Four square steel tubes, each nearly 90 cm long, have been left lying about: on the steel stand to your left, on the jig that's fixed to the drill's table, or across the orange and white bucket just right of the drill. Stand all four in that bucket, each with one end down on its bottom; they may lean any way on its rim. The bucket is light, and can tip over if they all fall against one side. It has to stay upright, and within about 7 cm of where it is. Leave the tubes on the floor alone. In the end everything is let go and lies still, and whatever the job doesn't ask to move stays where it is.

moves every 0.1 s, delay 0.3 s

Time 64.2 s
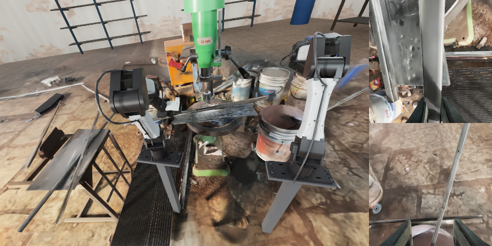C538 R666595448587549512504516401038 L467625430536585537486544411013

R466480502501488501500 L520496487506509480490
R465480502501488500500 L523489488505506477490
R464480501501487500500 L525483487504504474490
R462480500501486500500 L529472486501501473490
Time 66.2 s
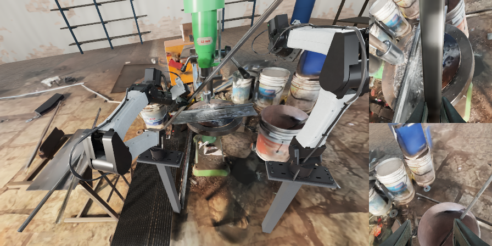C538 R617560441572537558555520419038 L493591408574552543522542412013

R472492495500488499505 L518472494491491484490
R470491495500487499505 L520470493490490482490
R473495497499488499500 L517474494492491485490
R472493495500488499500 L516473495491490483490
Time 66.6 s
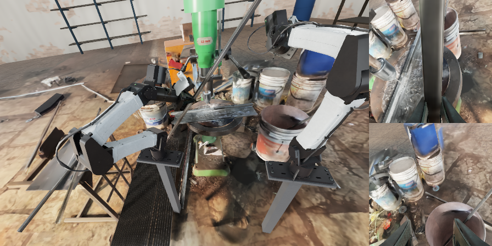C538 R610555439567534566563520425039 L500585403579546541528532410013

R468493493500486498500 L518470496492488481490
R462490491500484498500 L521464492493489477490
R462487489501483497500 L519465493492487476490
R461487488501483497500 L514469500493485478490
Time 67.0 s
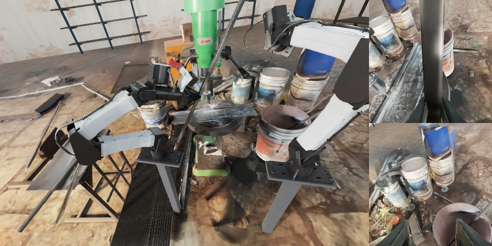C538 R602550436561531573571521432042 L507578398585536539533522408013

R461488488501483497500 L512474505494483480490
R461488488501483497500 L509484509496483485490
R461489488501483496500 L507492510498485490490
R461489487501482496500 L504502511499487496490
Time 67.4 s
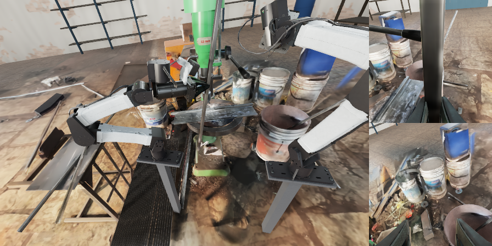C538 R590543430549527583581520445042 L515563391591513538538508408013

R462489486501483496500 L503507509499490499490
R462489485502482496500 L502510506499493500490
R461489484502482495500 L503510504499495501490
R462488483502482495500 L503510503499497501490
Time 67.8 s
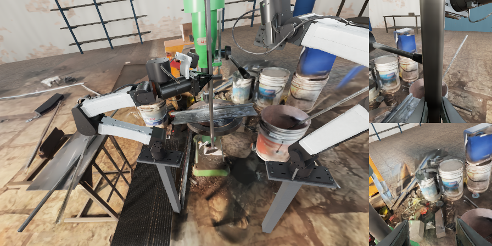C538 R579537424535522591590520461042 L517556392588501547547501412013

R461488484502482495500 L504509502
R461487483503482496500 L504509501
R461485482504482496500 L504508501
R463483480505482497500 L502506500
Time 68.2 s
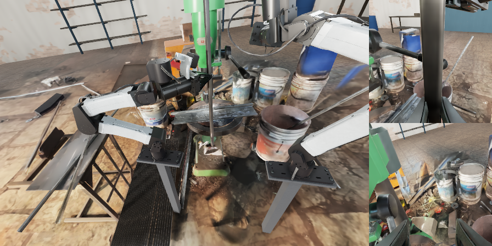C538 R567532417518517597596517479042 L516556393586500551551501414013

R463483479505483496500 L501502500
R463483479504483496500
R463483478504483496500
R464480477505483497500
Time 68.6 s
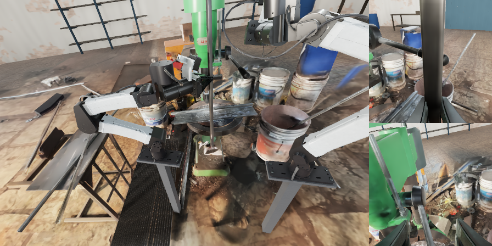C538 R556528410500513599599513499042 L517558393586502552552501414013

R465478476506483498500
R465477476506483499500
R465478475506483499500
R465480476505483498500
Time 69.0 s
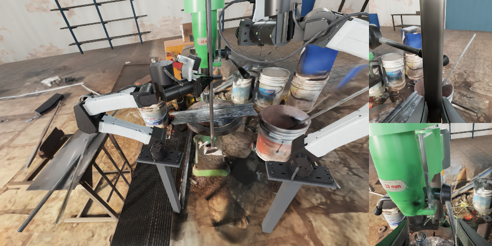C538 R544524402482510598598508518042 L517558394586501552552500414013

R466483479505485498500
R470486484504487498500
R472489486503489498500
R474489487503490499500
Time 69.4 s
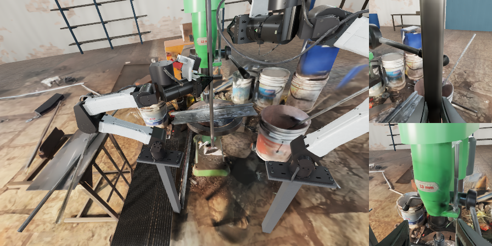C538 R535519394466505594594504534042 L517558394586501552552500414013

R476489488502490500500
R478491490502491500500
R480491492502492501500
R481492492502492501500
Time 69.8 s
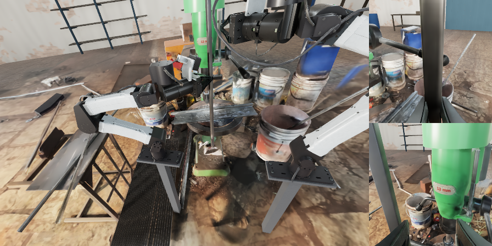C538 R529517390459503591591500541042 L517558394586501552552500414013

R481493492501492501500
R480493491501492501500
R480492491501492501500
R482492493501493501500
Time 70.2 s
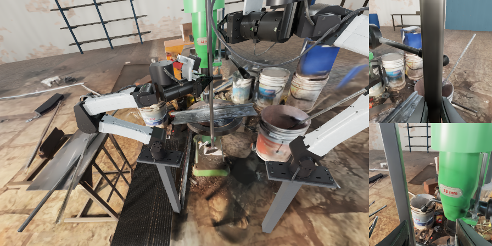C538 R527516388456502590590499544042 L517558394586501552552500414013

R486492495501494502500
R487493496501494502500
R488494496500494502500
R488494496500495502500
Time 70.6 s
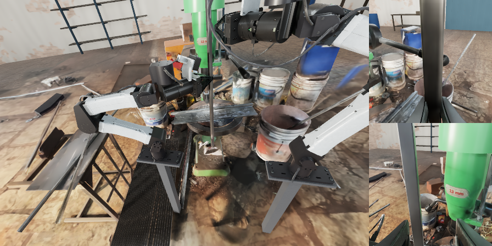C538 R524516387453502588588498547042 L517558394586501552552500414013

R488494496500495502500
R490496497500496501500
R493497497500497501500
R497498498
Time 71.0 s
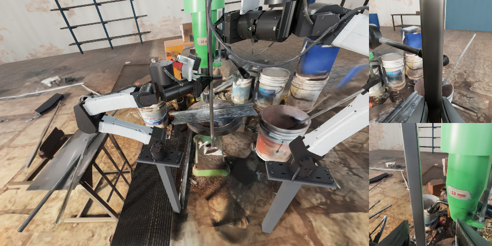C538 R523515386452501588588498548042 L517558394586501552552500414013

R499498499
hold
hold
hold
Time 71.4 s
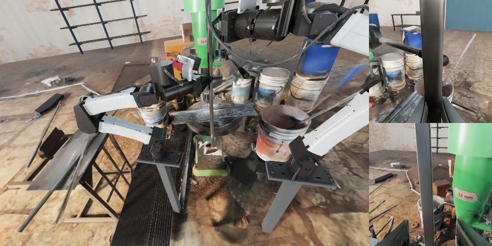C538 R521515386449501586586498551042 L517558394586501552552500414013

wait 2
R493501511
R486500521
R481502526
R481503526
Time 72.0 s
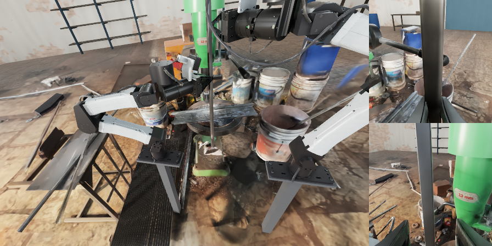C538 R521514386449501586586499551042 L517558394586501552552500414013

R486501520500498500494
R491499515500498500494
R496498508
R499498505
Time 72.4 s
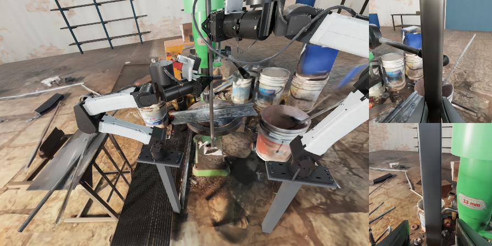C538 R515515393449501586586498551041 L517558394586501552552500414013

R502499503500500500462
R503500503500501500462
R502501502500501500487
R502501501499501501487
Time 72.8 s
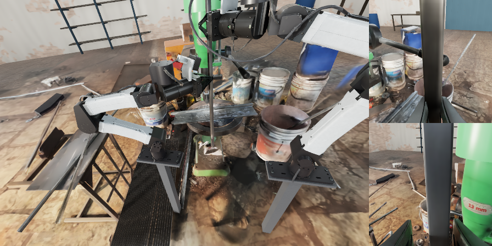C538 R513514396448501585585499552025 L517558394585501552552500415013

R502501500499500501487
R503501500
R503501500 L499500500500500500527
R503501500 L499500499500500500527
R506502499498501502490 L489501493500500501519
R509502498498502502490 L481503488
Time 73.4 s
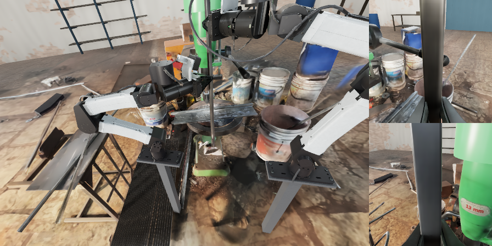C538 R513514396448501586586497552013 L517558394585501552552500415016

R523506494498503503490 L474506496498494505500
R537508490497505503490 L473509509497487508500
R537505490498505504490 L479506514497486506500
R542500492500507505490 L481502522495485504500
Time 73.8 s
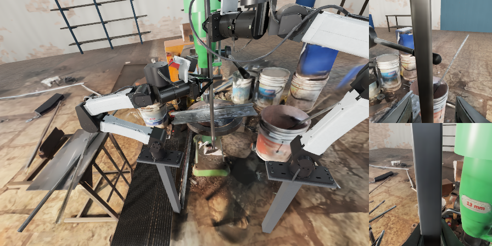C538 R513516396448503586585498552013 L514558389588502548548501412039

R544503494501508505490 L483505528494485505500
R547507495501509503490 L485507531492485506500
R550507495502510503490 L487509528491487508500
R552507496502511502490 L489512524490490509500
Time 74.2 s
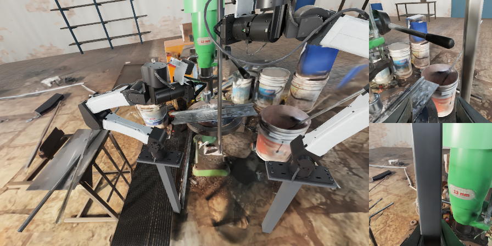C538 R523519393451504587587500550013 L508562393581511557557504418039

R552508496502511501490 L490512522490492508500
R551508495503511500490 L488512520489492508500
R550509495504512500490 L486512518488493508500
R549510495504512499490 L486512517488493508500
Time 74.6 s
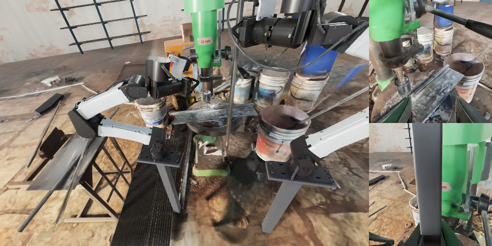C538 R537520390456501590590503544013 L501564404567522571572504430039

R549512500503515495490 L482512518487493508500
R549513505503518492490 L479514518486492508500
R540513508502517491490 L484512513488495507500
R533513517502518487490 L482513511487496507500
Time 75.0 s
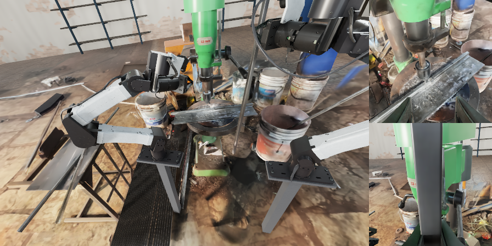C538 R553522387463496593593504537013 L494568412554536576580504441039

R530509525502519486490 L476514513486494509500
R521507521501514487490 L482511510488496507500
R511503526501509488490 L484510508489498506500
R507502533501508488490 L480511507488497506500
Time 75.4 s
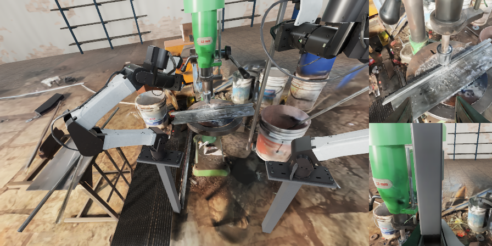C538 R567524390483496598598498517013 L485571418540550577588503452039

R507500539502508488490 L476511509488495506500
R506501539501505488490 L475511509488496506500
R507500539501503489490 L473511508487496505500
R508499538502503489490 L472511507487496505500
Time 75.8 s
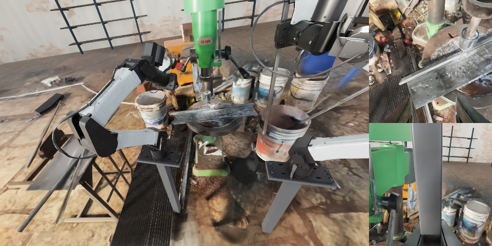C538 R574523400501495600599489499013 L476575422528562573592504462039

R509497537502501491490 L471510507487496504500
R511498537502501491490 L468510506487496503500
R513497536502501491490 L466510506487496503500
R514493533504500492490 L466510504488497502500
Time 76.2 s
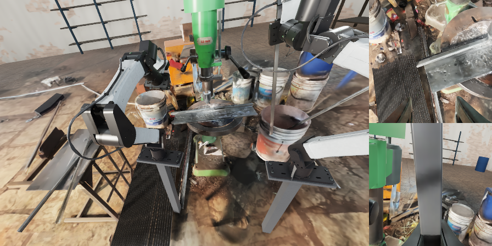C538 R578524415509494599598480490013 L465578426516573566596505472039

R515494533503500493490 L465509503489497502500
R515493532504500493490 L465509502489497501500
R515493532504499494490 L464508500489498500500
R516494530504499494490 L463509499490498500500
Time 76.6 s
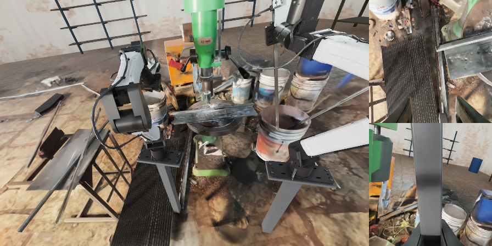C538 R583528429513495599596474487013 L452582428506583556598505483039

R516494529503499495490 L463509498491498500500
R514498529502499495490 L464508496491499499500
R512501529502499496490 L463507495491499499500
R511502528502499496490 L463508495491499498500
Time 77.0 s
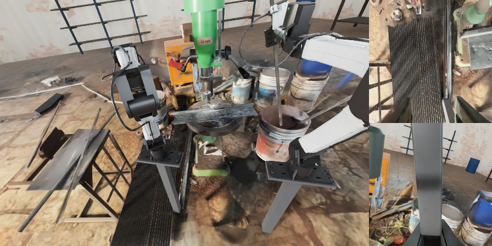C538 R589533442514496599594470486013 L438586429501589545600504491039

R510506527501499496490 L463509493492499498500
R509507526501499496490 L463510492493499498500
R507507525501499496490 L464509491493499498500
R507508525500499496490 L464510489493499497500
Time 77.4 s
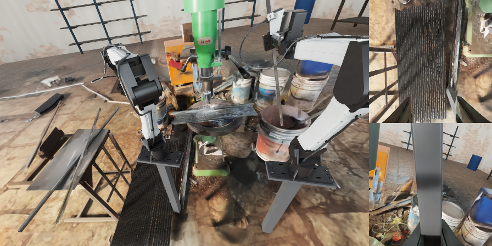C538 R593541454513500599594469487013 L424589428498593535600503497039

R507509525500499496490 L463510488493498497500
R507509525500500496490 L463511487493498497500
R508511524500500496490 L463512486493498497500
R509512524500500497490 L463513483493498497500
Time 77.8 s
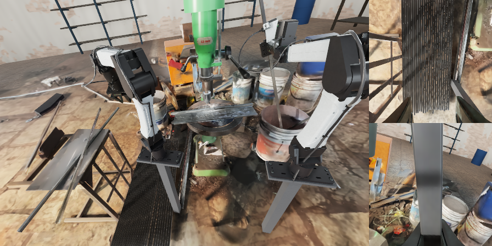C538 R595551463512506599594467491013 L411592426498596529600502502039

R510511524500500497490 L463513482493498497500
R510512524500500496490 L463513481493499498500
R510512525500500496490 L463514481493499497500
R511512524500500496490 L465515480493499497500
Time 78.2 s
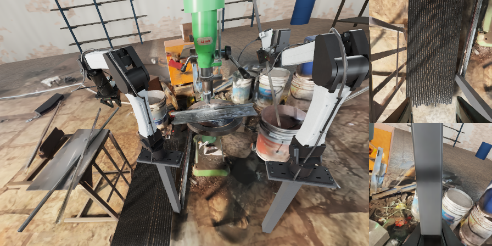C538 R596563472511512599594466494013 L398596422498597523600500507039

R512513524500500496490 L465516479493498497500
R512514524500500496490 L466517478493498497500
R511514524500500496490 L466517477494498497500
R512515524500500496490 L467519476494498496500
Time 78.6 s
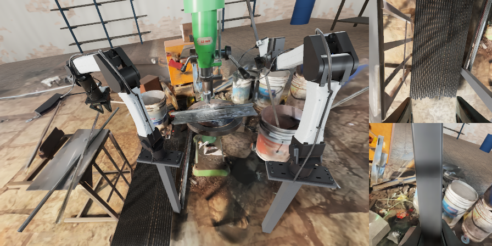C538 R598575480510518598594466496013 L385600418498598517599500510039

R512515524500500495490 L467519476494498496500
R513515523501500495490 L468520476494499496500
R513516522501499495490 L470522475495499497500
R513518522501499495490 L471523474495498497500
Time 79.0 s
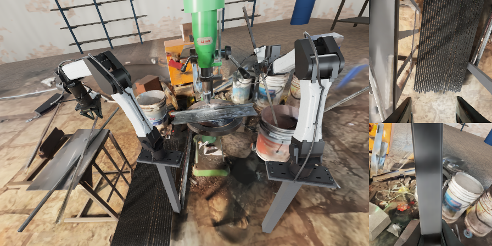C538 R600587487510524596594466499013 L372605412498599512599500514039

R513518522500499495490 L471523474495498496500
R513520521500499495490 L470525475495498497500
R513520520501500495490 L471528475495498497500
R513520520501500495490 L473529474496499497500
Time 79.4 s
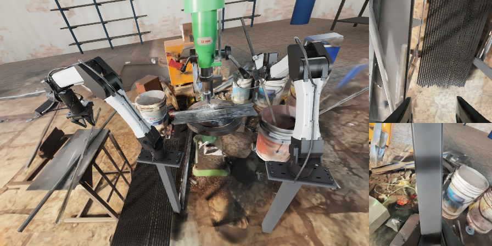C538 R603599494510528595593465501013 L362611406500600508599499517039

R513522519501500495490 L473531475496499498500
R513523518501499495490 L475533475496499498500
R514522517502499495490 L477534476496498497500
R514522515502499495490 L481535478497499497500
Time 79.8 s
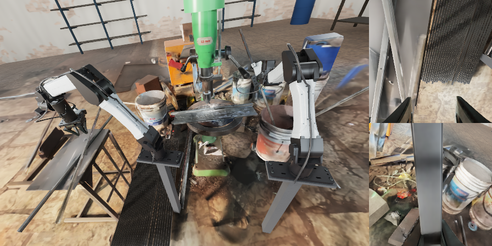C538 R605612499509532594593464503013 L351619399500600504598499520039

R512518513502499494490 L485534480498499497500
R511513511502500494490 L490531483498499497500
R510507510503500495490 L492527486498499497500
R510500509504500495490 L494522488498500497500
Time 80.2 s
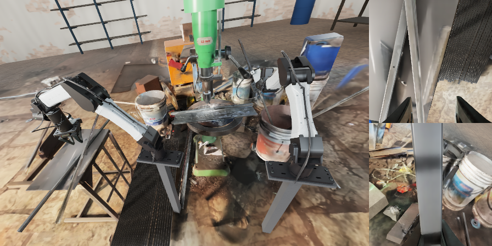C538 R608625503509535593593463505013 L343628394500600501598500522039

R510497508504500495490 L496520489499500497500
R510496507503500495490 L498519490
R509495507503500496490 L499518490499499497500
R509495507503500496490 L502518491499499496500
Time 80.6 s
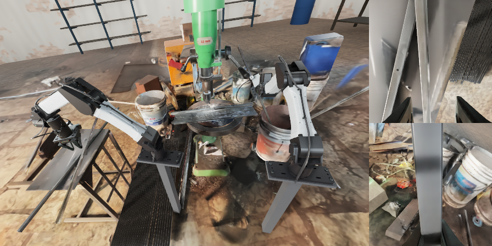C538 R609633504509536593592462506013 L340635391500600500597500522039

R508495507504500496490 L503519491499499496500
R509496506504500496490 L503520491499499496500
R508495506503500496490 L504520490499499495500
R509492506503500496490 L507519490499499494500
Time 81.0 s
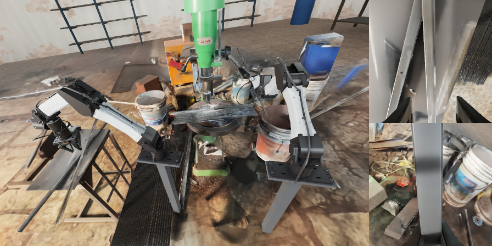C538 R609636505509536593592461506013 L338637391499600500597501522039

R508489506503500496490 L507517490499499495500
R508487505504500496490 L506513491499500496500
R508487505504500496490 L508513492499500495500
R508488505503500496490 L509513492499500494500
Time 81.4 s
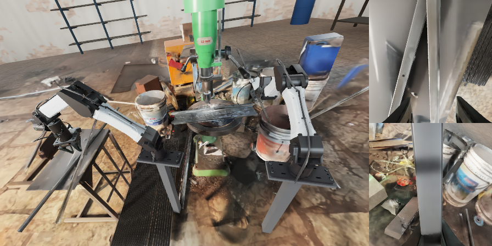C538 R609638505508536593592461507013 L338639391498600500597502523039

R508489504503501496490 L509513492499499495500
R507490504503501496490 L508512493499499495500
R504493502502501497490 L507509495499500496500
R502496502 L505506498
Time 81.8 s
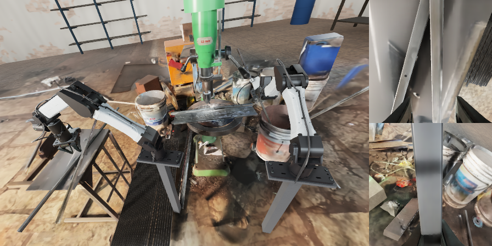C538 R610637506509535593592460507013 L337640390498600500597502523039

R501498501 L503502499
R501498501 L502500500
hold
hold
